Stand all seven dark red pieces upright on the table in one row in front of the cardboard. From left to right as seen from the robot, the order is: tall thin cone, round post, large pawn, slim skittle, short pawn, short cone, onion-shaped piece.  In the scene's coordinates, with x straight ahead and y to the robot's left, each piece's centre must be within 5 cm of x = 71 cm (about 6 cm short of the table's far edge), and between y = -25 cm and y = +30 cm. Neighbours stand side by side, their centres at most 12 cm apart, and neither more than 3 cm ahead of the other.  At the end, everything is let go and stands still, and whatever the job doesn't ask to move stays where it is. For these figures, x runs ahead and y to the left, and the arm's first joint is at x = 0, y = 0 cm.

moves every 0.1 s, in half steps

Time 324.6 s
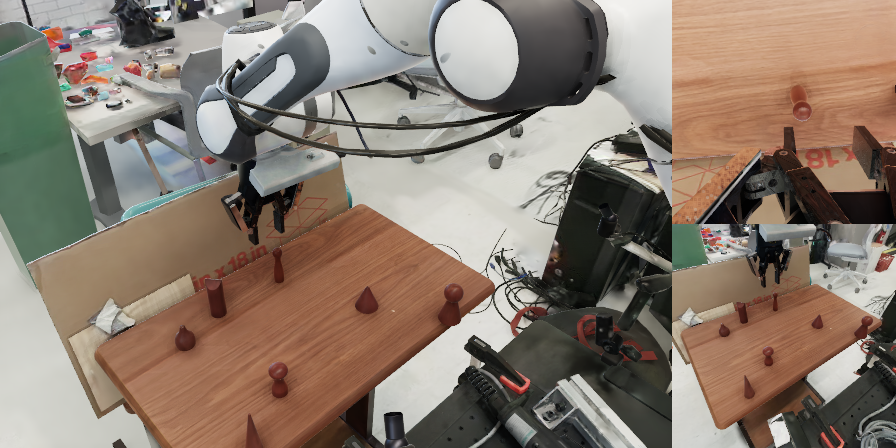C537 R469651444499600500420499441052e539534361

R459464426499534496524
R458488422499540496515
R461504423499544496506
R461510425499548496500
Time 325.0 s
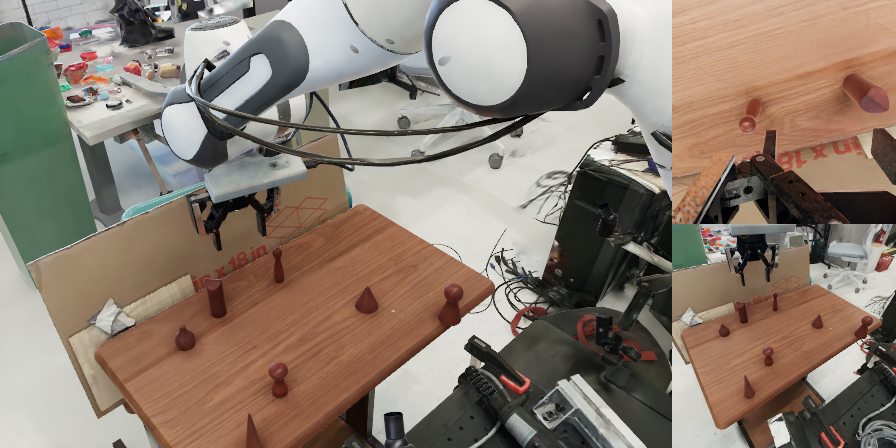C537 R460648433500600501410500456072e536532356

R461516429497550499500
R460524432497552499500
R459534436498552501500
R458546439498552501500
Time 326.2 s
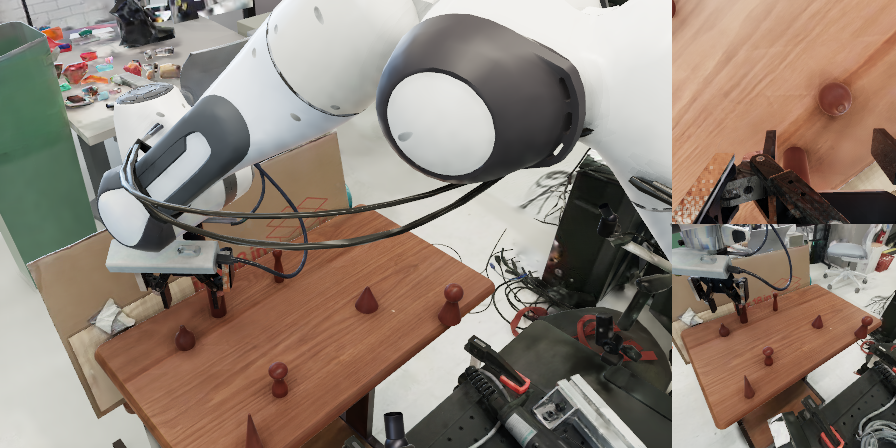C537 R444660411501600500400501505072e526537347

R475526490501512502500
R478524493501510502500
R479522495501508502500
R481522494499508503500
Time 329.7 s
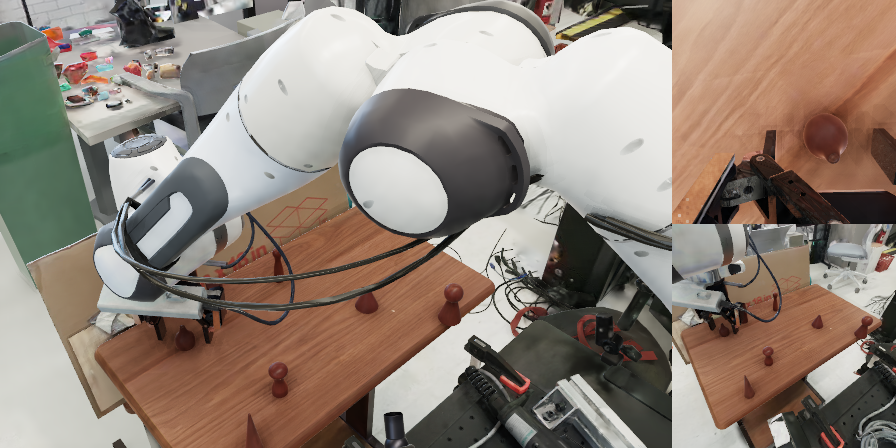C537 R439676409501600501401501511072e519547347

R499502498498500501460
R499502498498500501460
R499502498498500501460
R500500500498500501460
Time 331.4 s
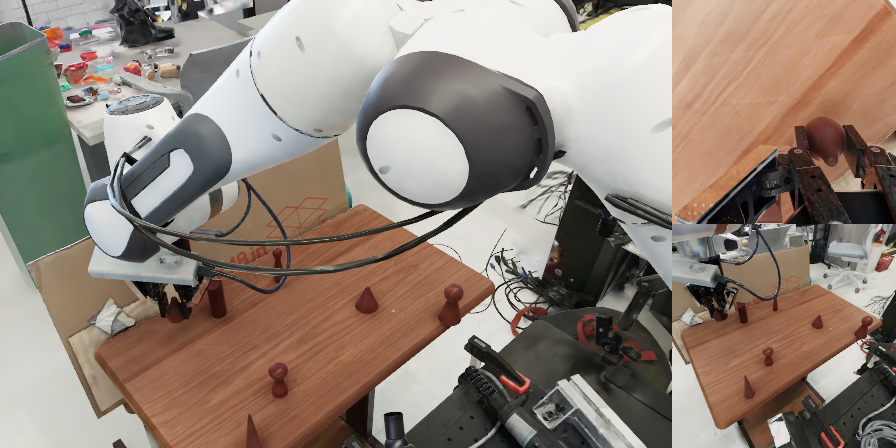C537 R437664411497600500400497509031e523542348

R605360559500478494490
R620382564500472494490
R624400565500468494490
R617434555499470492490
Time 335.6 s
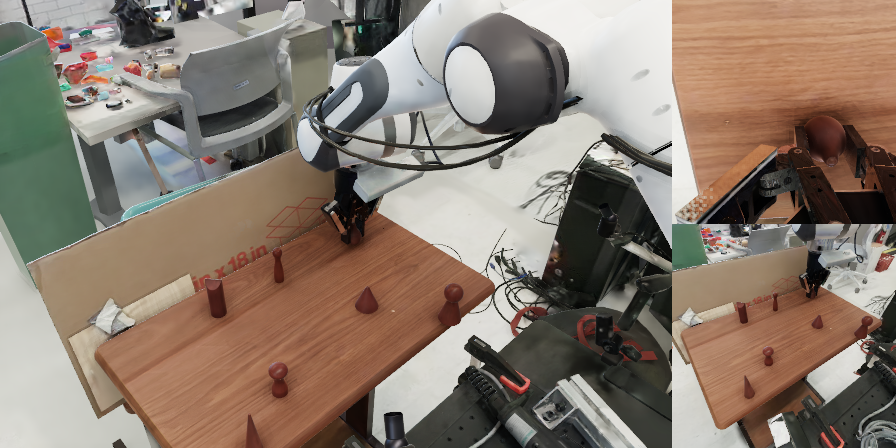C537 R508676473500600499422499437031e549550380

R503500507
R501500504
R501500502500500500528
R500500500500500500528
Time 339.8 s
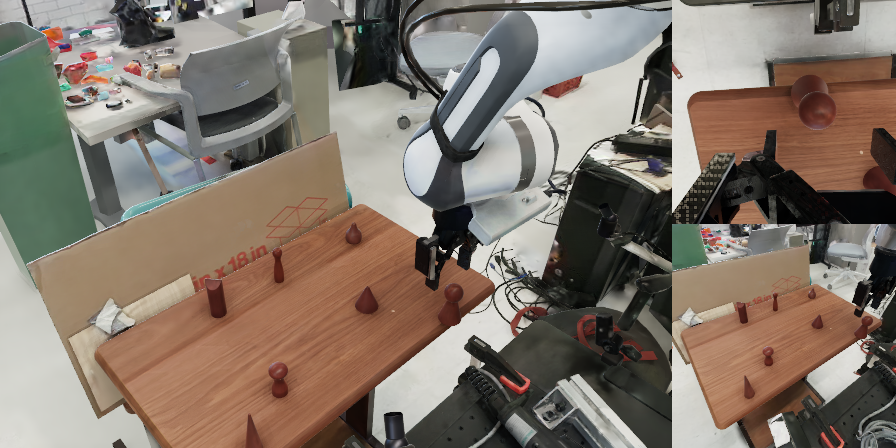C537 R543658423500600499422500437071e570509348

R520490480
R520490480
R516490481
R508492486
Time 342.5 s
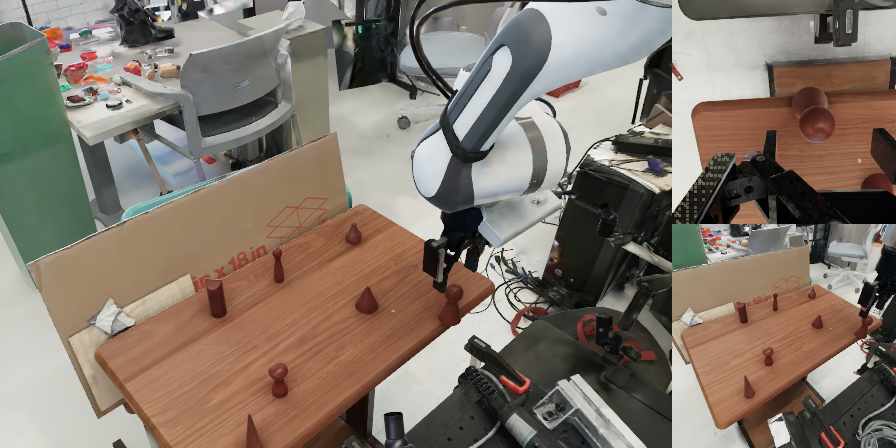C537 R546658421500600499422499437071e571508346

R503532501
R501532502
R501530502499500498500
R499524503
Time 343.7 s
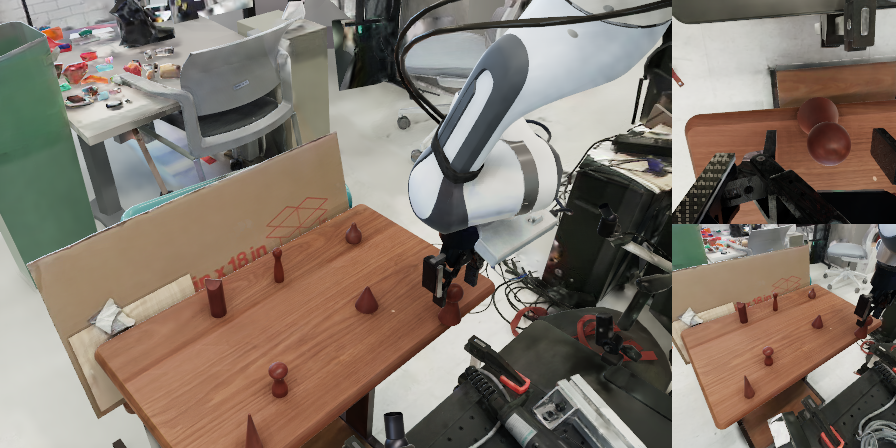C537 R547665421501600499421500438071e568511352

R496500500501500502460
R497502499501500502460
R502502499500500500460
R504502499500498500460
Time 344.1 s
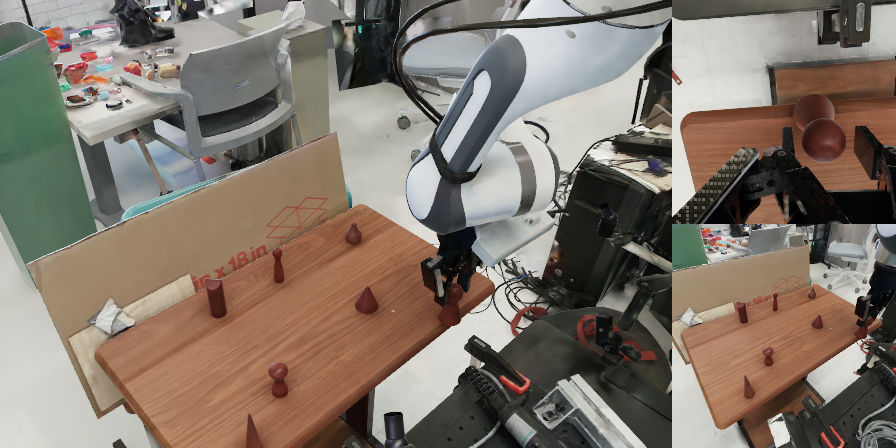C537 R545666421501600499421500438045e568511352

R504500499500500500460
R504500500500500500460
R504500499500500500469
R504500499500500500469
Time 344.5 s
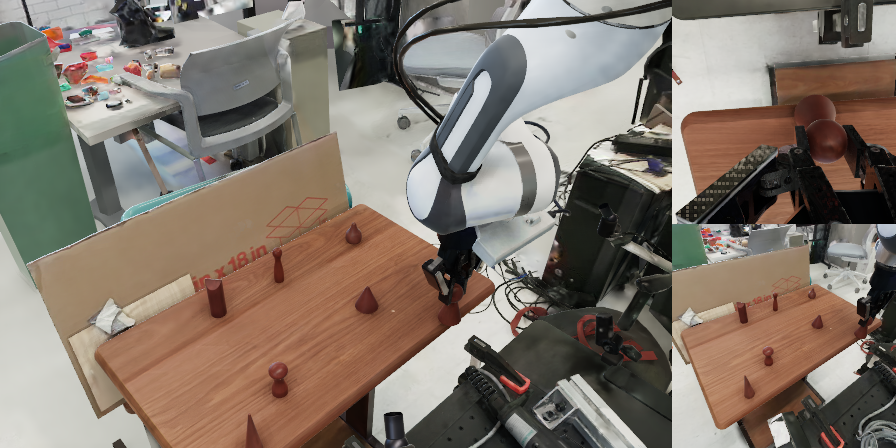C537 R546666421500600499421500438031e568511352

R504500499500500500469
hold
hold
hold
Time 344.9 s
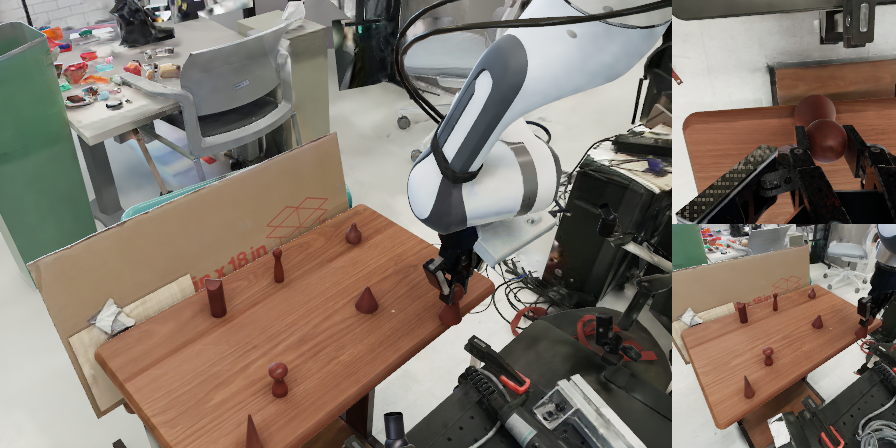C537 R546666421500600499421500438031e568511352

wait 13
R493486498
R487474499
R461454504500504500490
R438432510500510500490
R404410517497522499490
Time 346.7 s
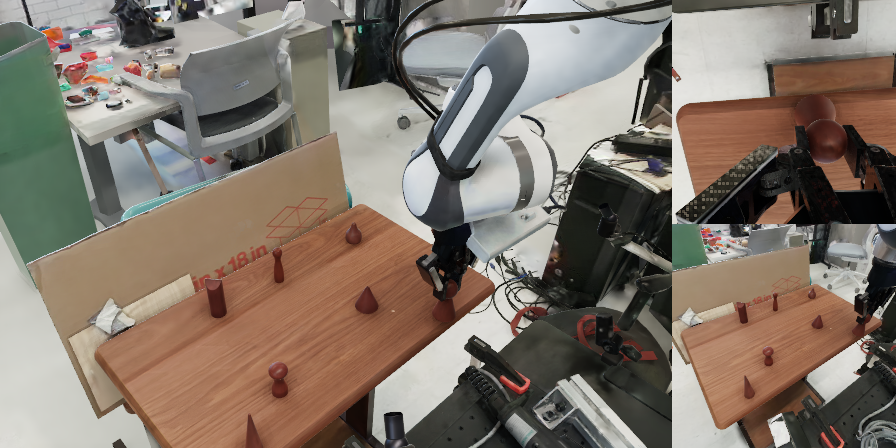C537 R541662421500600500421500439031e568510349

R381394523497530499490
R366390529499540498490
R362392530499546498490
R376420529499544498490
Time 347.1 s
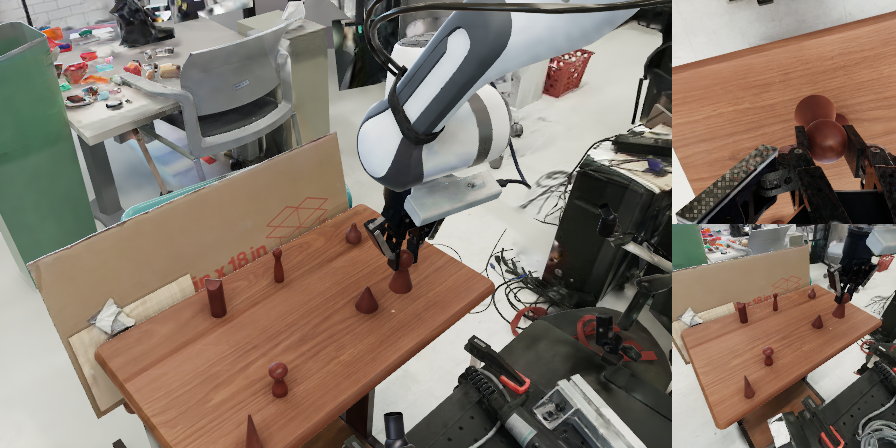C537 R525650423499600500413499452031e567508344

R393446527497540497490
R407478526497536497490
R411504529496534495490
R409522530496534495490
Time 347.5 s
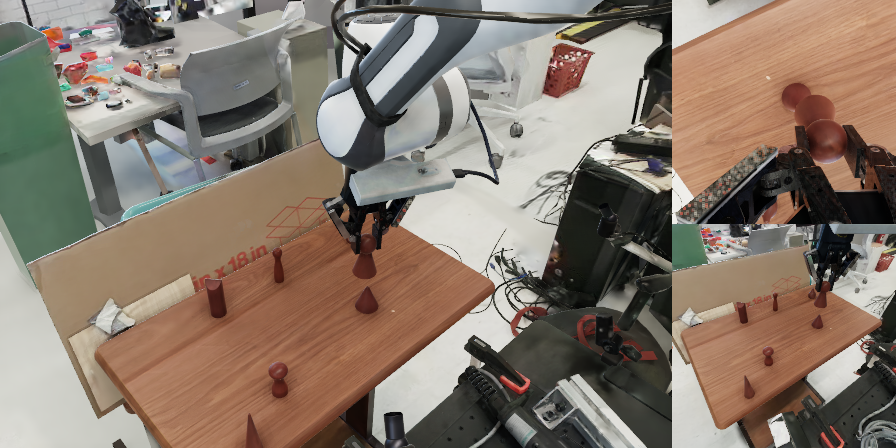C537 R509643425498600501405498469031e563509344

R404530529496534495490
R400532531496534495490
R398530530497534497490
R398530530497534497490
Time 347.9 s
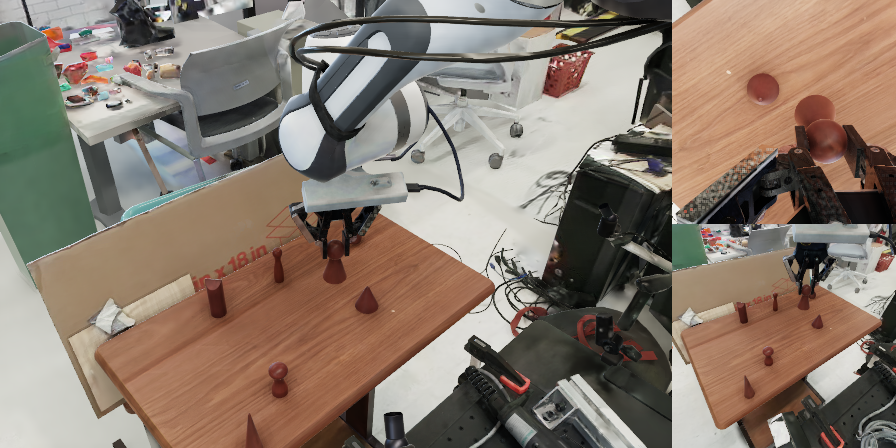C537 R498648427499600501402499481031e556514349

R397528528497532497490
R397528528495532498490
R395528527495530498490
R395528528495530498490
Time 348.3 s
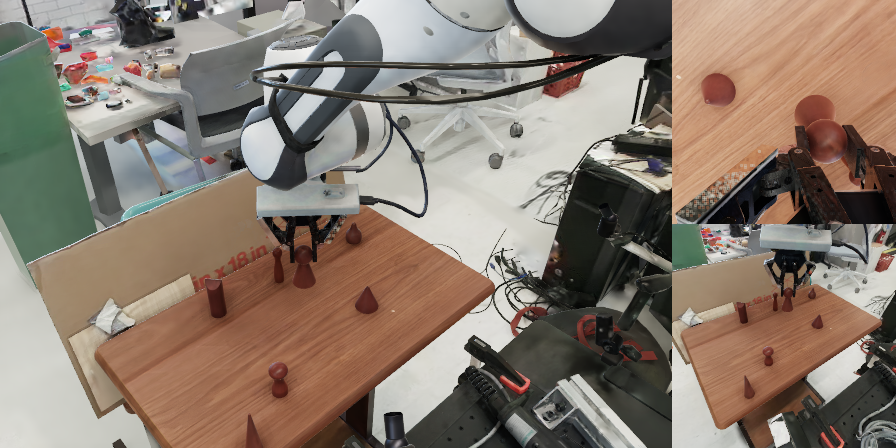C537 R484652430499600501400499496031e547521353

R395530527497528497490
R395530527497526497490
R400530524497522497490
R419522522497518497490
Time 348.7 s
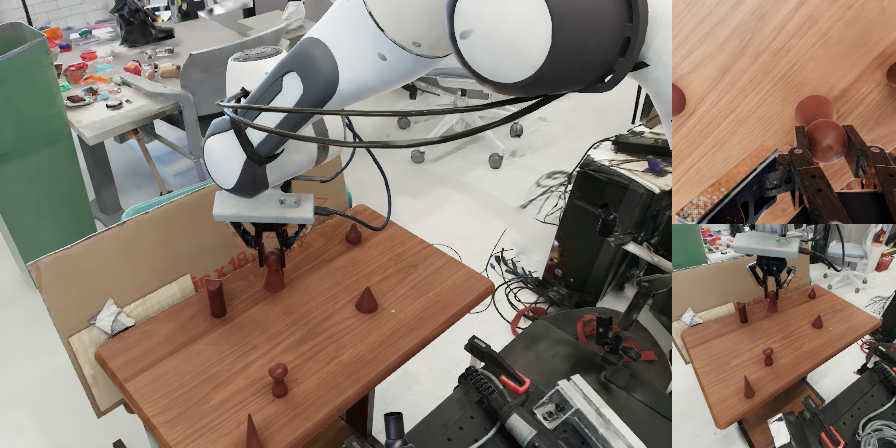C537 R473656432499600500400499505031e540528356

R432524519497514499490
R444524517497510499490
R452524514497508497490
R455520510497506497490
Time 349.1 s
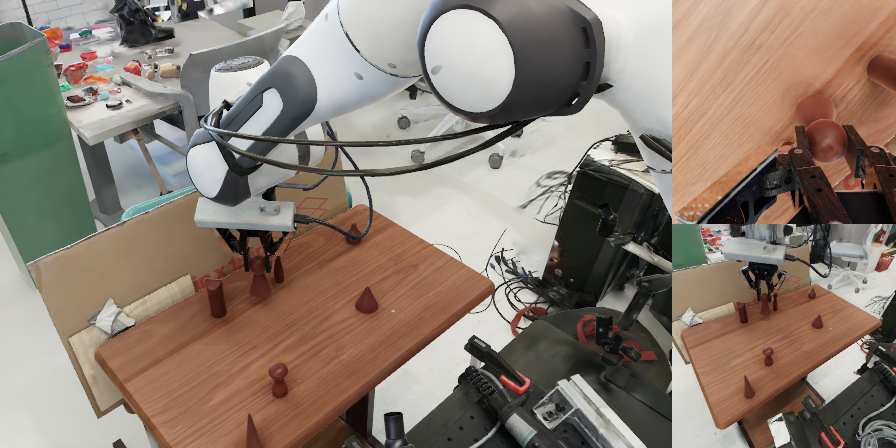C537 R467660434499600501400499508031e536534358

R458516507497506497490
R465514504497506499490
R474514503497506499490
R477514502497506499490
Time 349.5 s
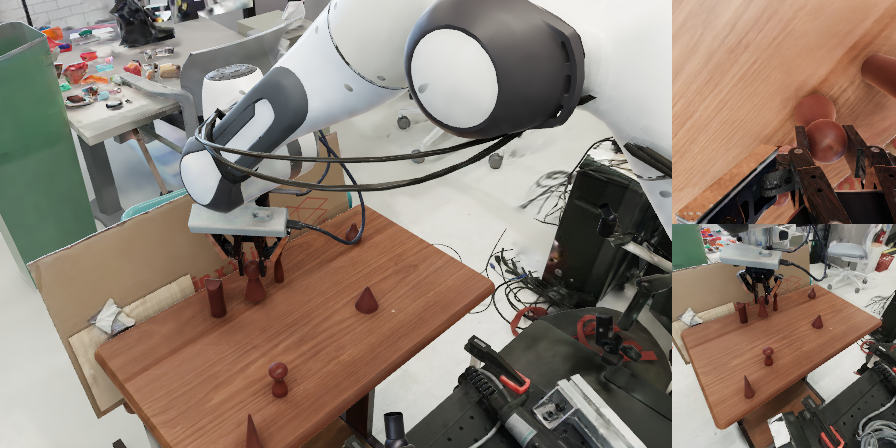C537 R464664434500600500400500508031e534537359

R480510503497506499490
R478508504497506499490
R478508504497506499490
R478506504497506499490
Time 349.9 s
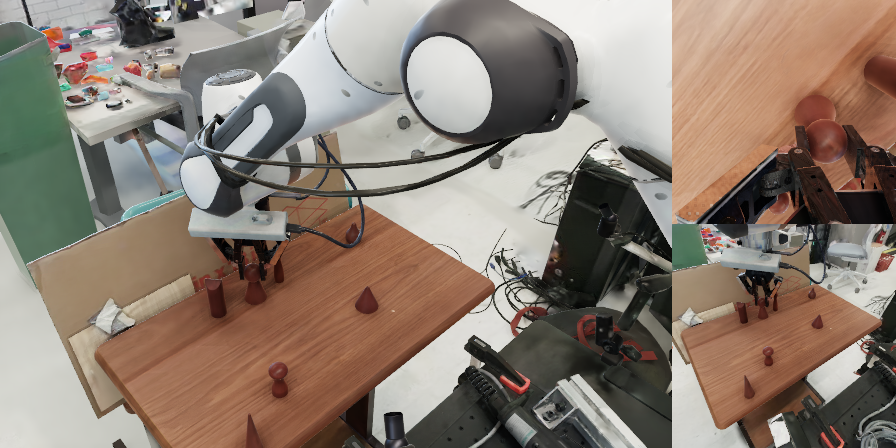C537 R464665434500600500400500508031e534538360

R480502503497506499490
R482502503497506499490
R481502501497506499490
R481502501497506499490
R481502501497506499490
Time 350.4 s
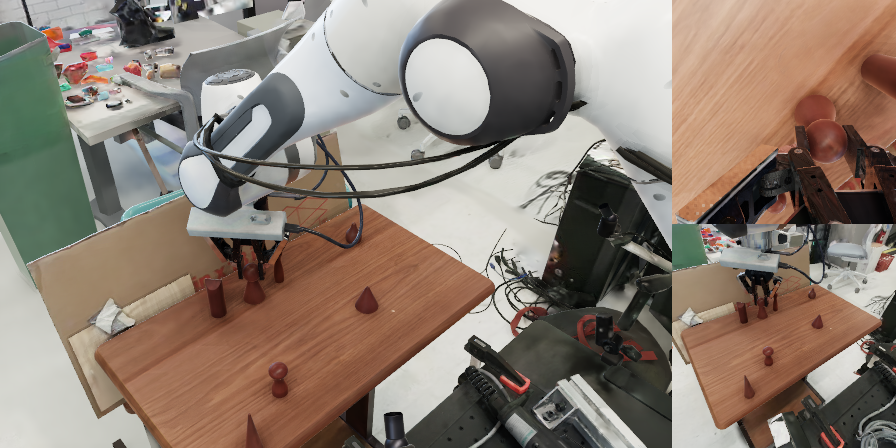C537 R463665435500600500400500509031e533539360

R484502502
R487502500
R494502502500502500528
R498502501502502499528
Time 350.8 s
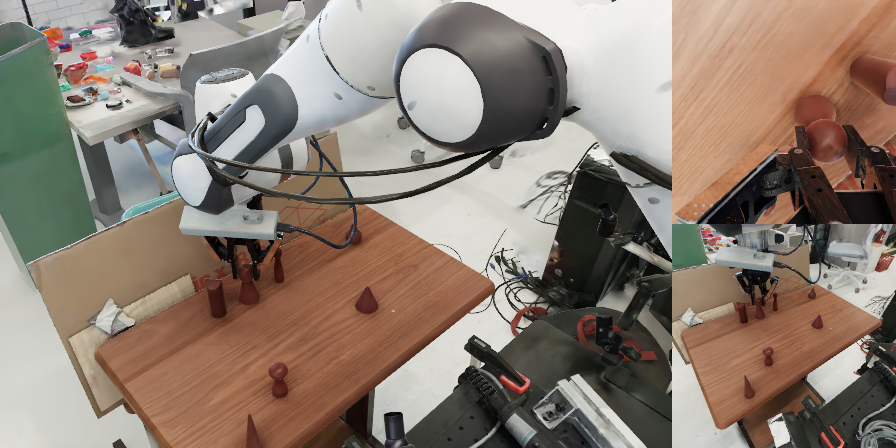C537 R461665435500600499401500510031e532540360

R503502501502500499528
R503500503502500499520
R501496504502500499511
R501494504
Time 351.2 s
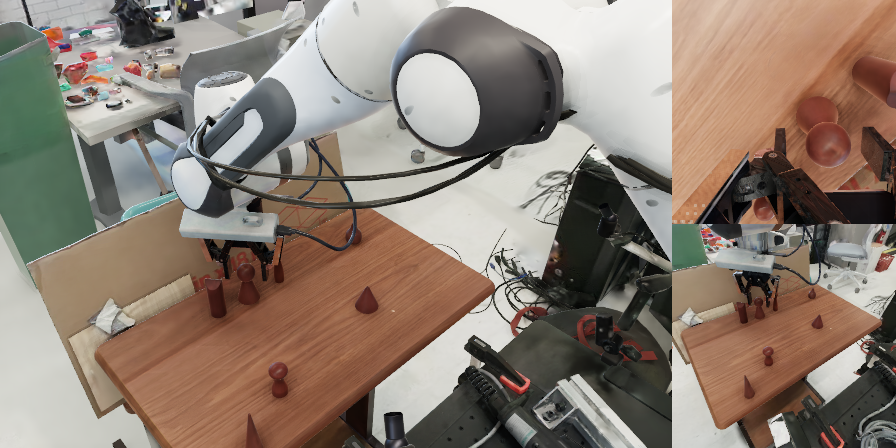C537 R462666435500600499401500511059e532541360

R501494502
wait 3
R502478499
R502458499
R503420497
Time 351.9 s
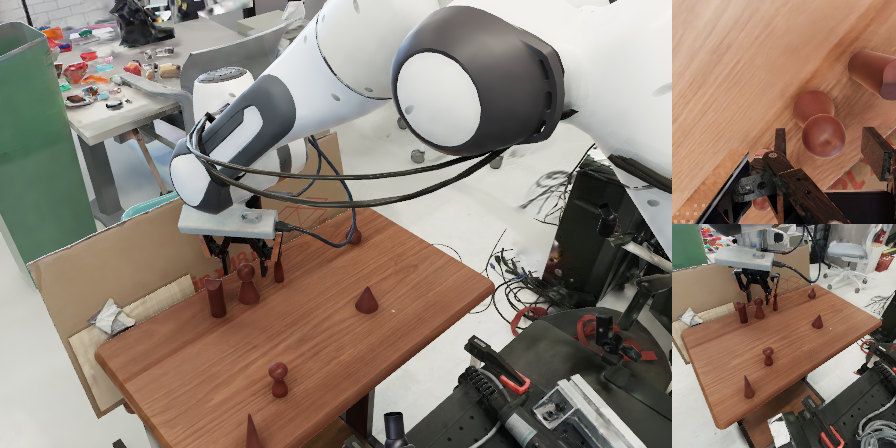C537 R461664436500600500401500511059e532540359

R506386493
R511392466497494499500
R516410441495490498500
R524446414494484496500
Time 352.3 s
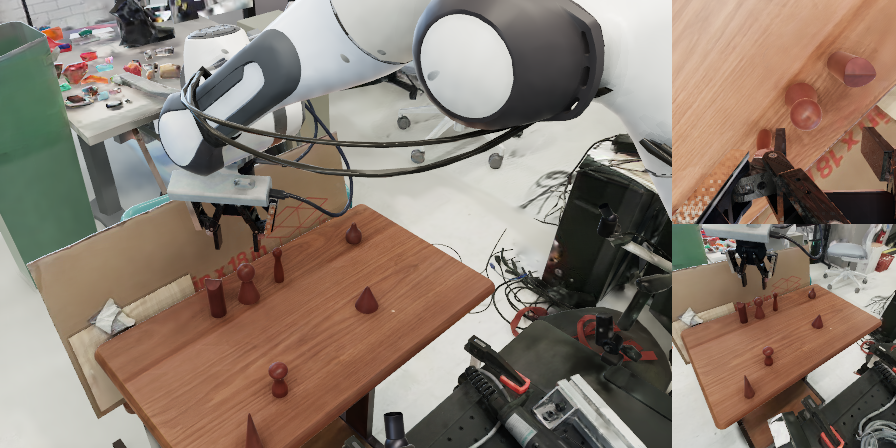C537 R459649433499600499400499510059e535533356

R531476399492478495500
R535492393492474495500
R537496392492470495500
R537494394492468496500
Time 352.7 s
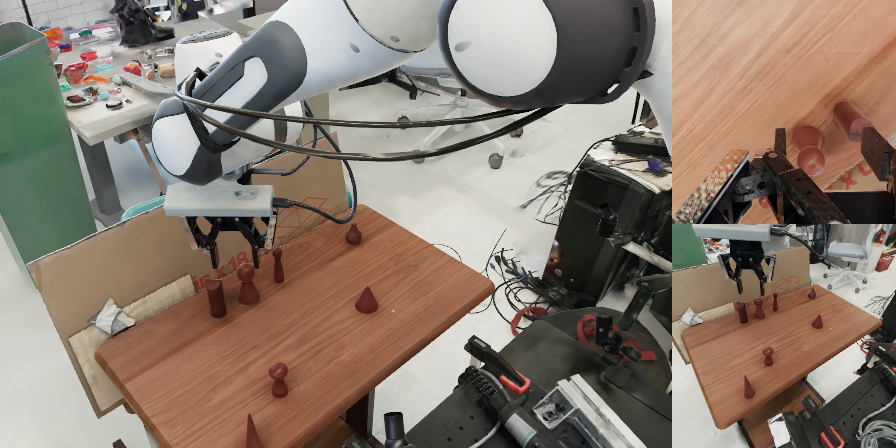C537 R461649419501600495400501501059e537527351

R536490397493466498500
R534488398493464498500
R532488398494464500500
R531490399494462500500
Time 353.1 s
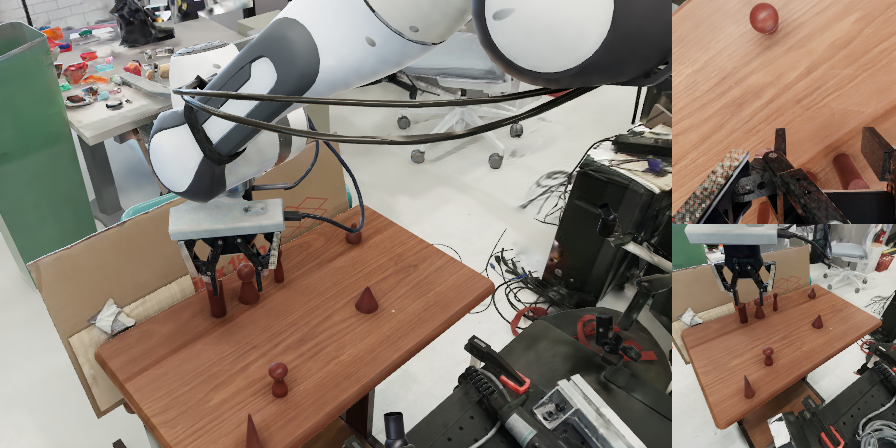C537 R463648405503599490401502487059e540522347

R531492401496462500500
R530494403496462500500
R530496403496464500500
R528500404496464501500
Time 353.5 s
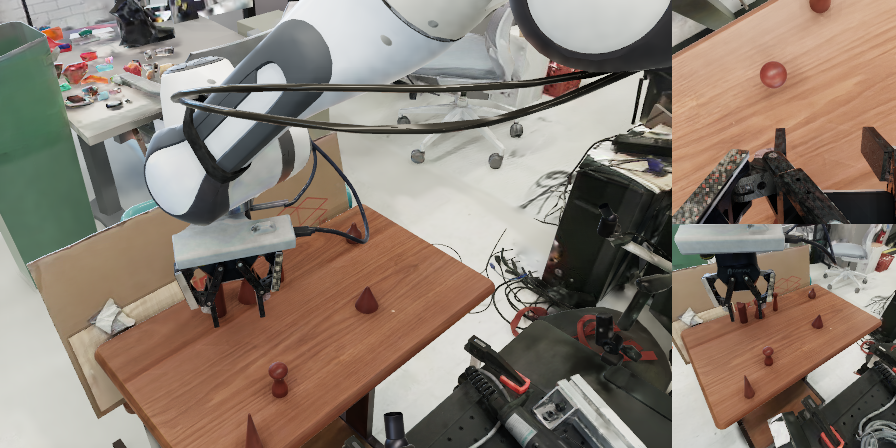C537 R465648393506599486404502474059e543518343

R529502406496464501500
R530506408496466501500
R528510410496468501500
R523506436499476503500
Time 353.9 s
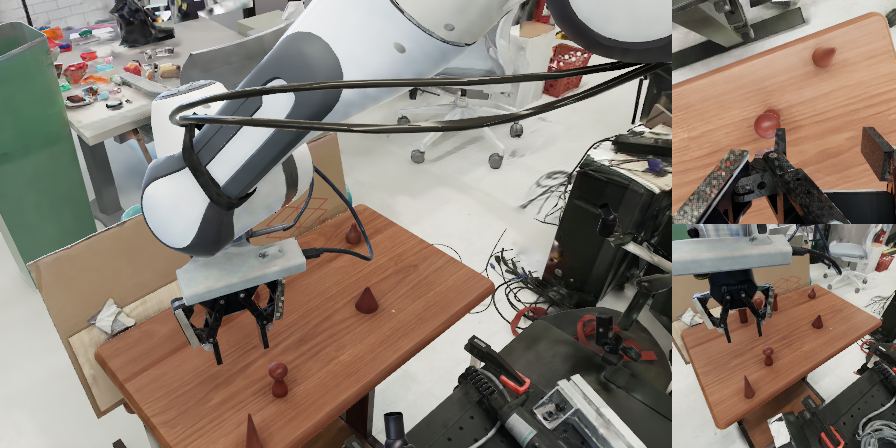C537 R467651378510598483408502460059e544516340

R521508443500478504500
R519508448500480504500
R519508448500480504500
R515504460500484504500
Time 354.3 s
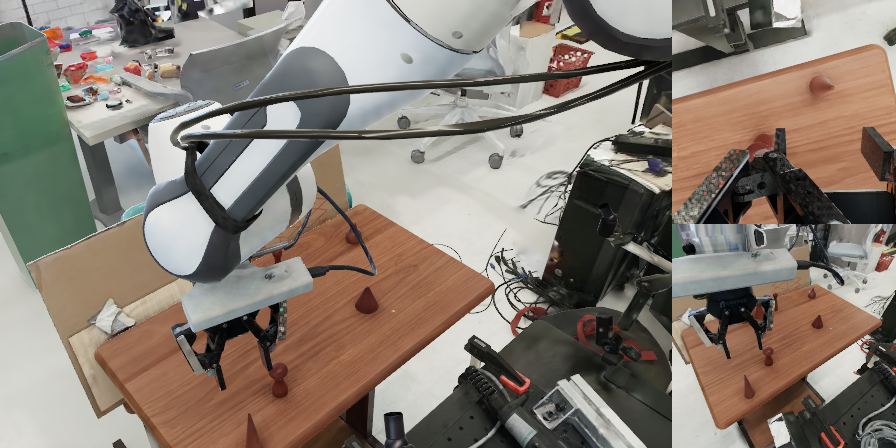C537 R469653371511598482411501454059e545515338

R512502463501486504500
R512500468501488504500
R512500470502490506500
R510500471502490506500
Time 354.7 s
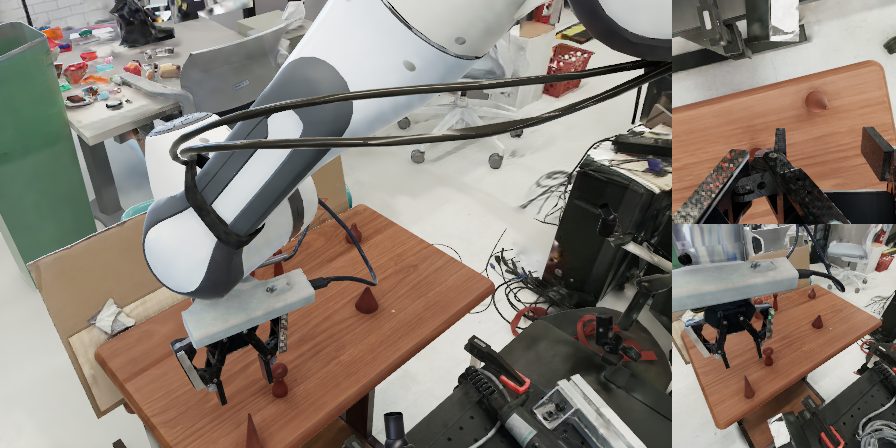C537 R469654367512598481413501452059e545515337

R511500472502492506500
R511498472501492504500
R511498472501492504500
R510496475501492504500
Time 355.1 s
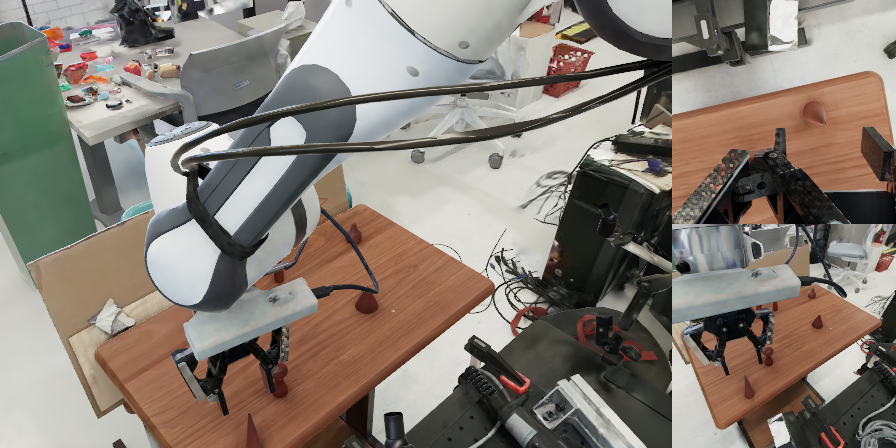C537 R470655364512598481413501450059e545514337

R508496482502494506500
R508494486502494506500
R507492491502496506500
R507492491501496504500
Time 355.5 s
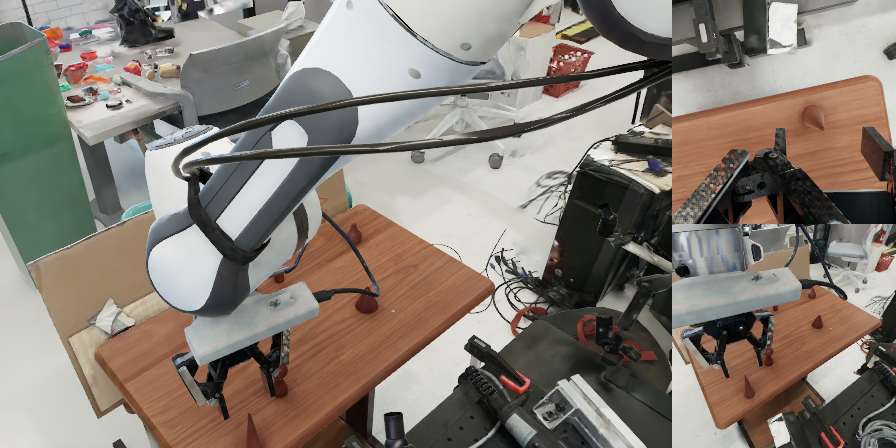C537 R470655363512598482414501450059e545514336

R507492491501496504500
R505494492501496504500
R505494496
R504496500
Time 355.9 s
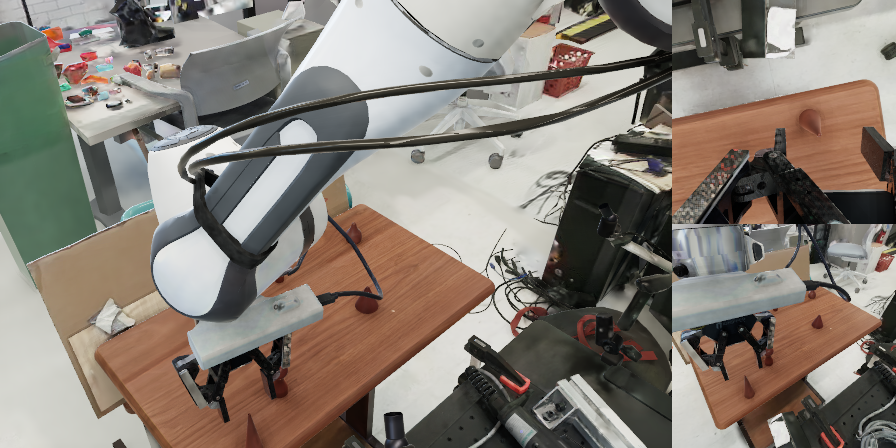C537 R471654361511598483414500449059e546513335

R503500503
R501502504
R500502504
R499502503
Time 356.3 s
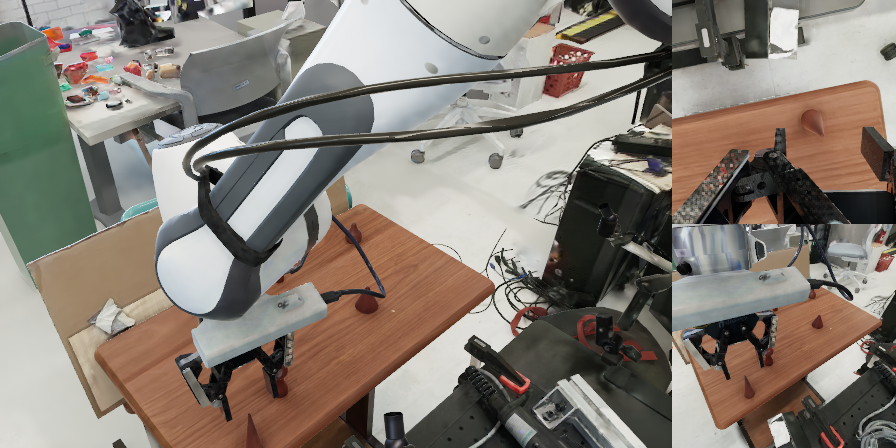C537 R471654362510598482414500448059e547513335

hold
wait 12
R494528502
R494548502
R493556503
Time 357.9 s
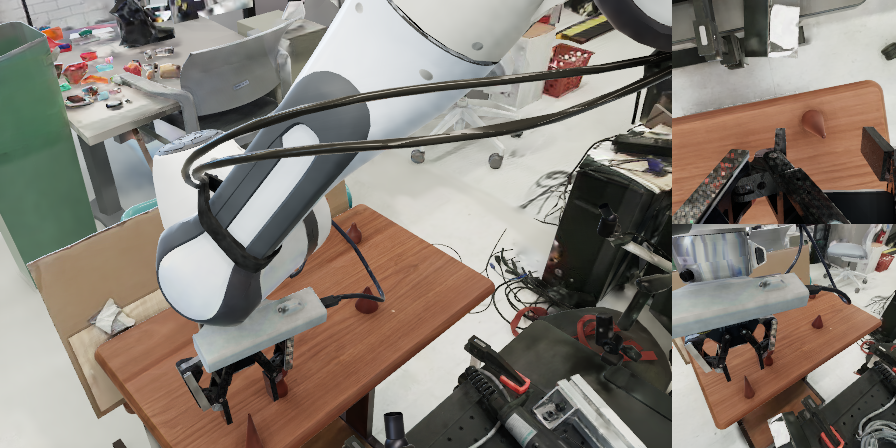C537 R471657362510598483415500448059e545514336

R494558502
R493550503
R493536503
R494530502
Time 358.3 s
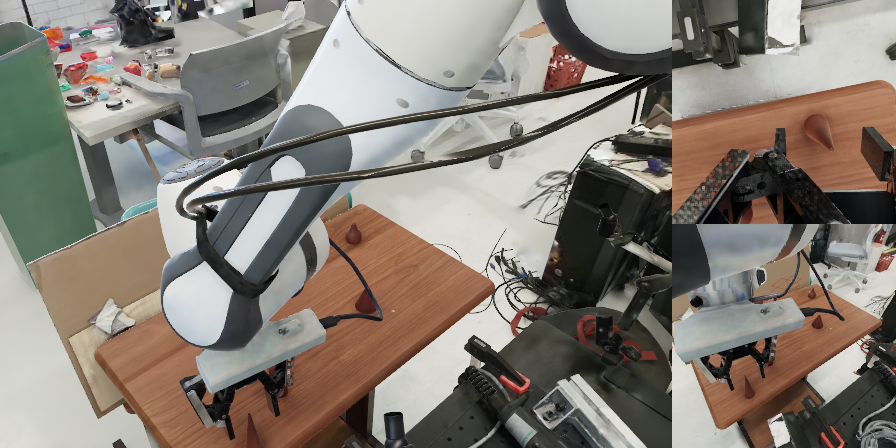C537 R471664362511598482414500448059e541517338

R494524502
R494522502
R496522501
R496516501
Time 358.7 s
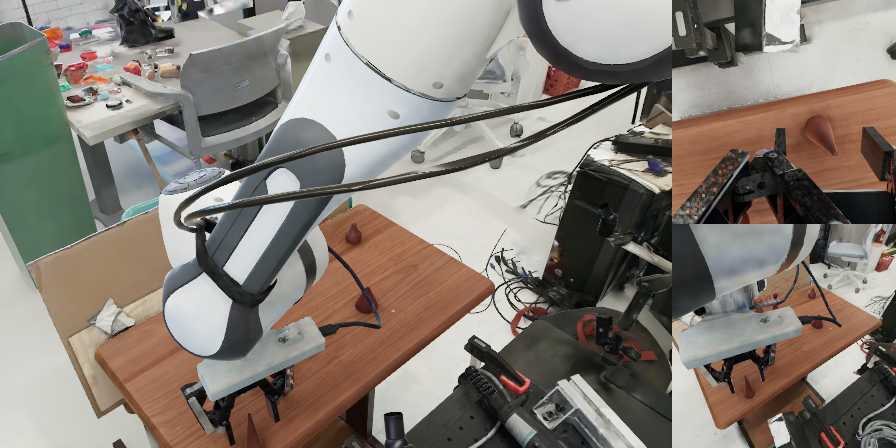C537 R471668362511598482414500449059e540519339

R496518501
R496518501
R496516501
R496512501
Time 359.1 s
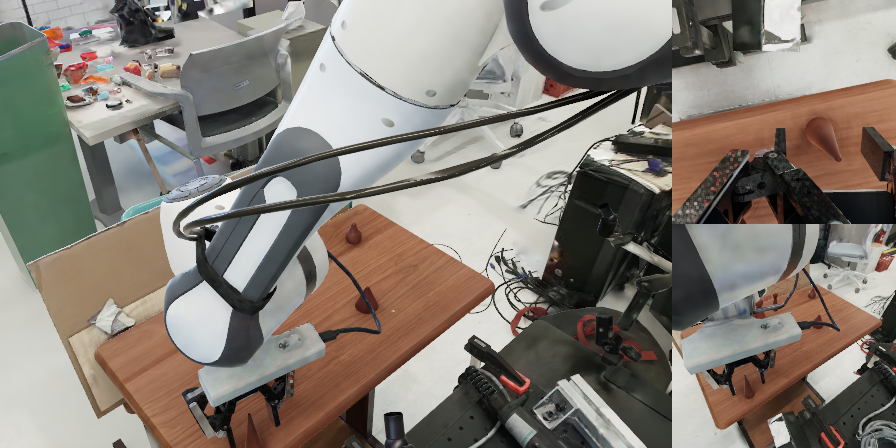C537 R471670362511598482414500449059e538520340

R496506501
R497504503
R497502503
R498502501500498500460
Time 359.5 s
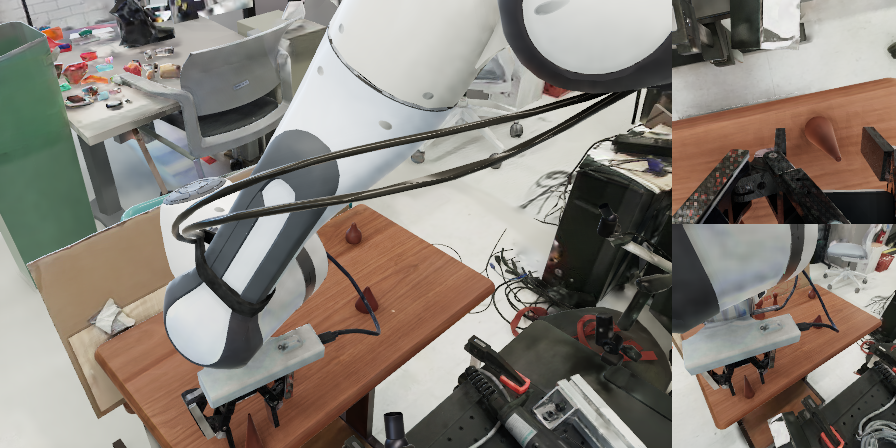C537 R470670362511598482414500449057e538521340

R498502501500498500460
R500502500500498500460
R500500500500500500460
R500500500500500500464
